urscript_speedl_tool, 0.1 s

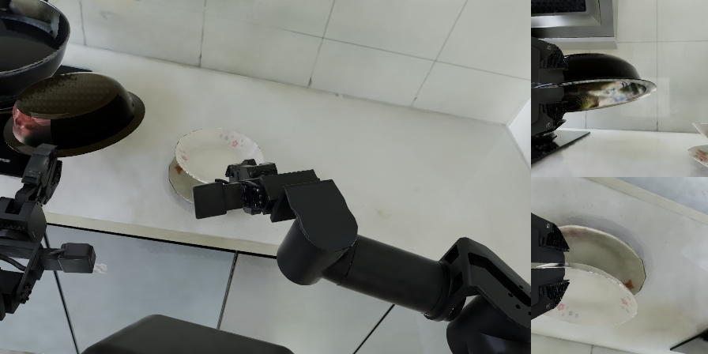R 54 620 594, -27 70 66, -26 -72 65, 5. L -274 578 563, 4 -13 99, 0 99 13, 4. Camera 703, 13 70 70, 98 -19 0

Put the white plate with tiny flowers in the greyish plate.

speedl(in_tool([0.011, -0.025, 0.020, 0.00, 0.00, 0.00]), a=5) # right
rq_move(255) # right
speedl(in_tool([0.000, 0.000, 0.000, 0.00, 0.00, 0.00]), a=5) # left
rq_move(255) # left
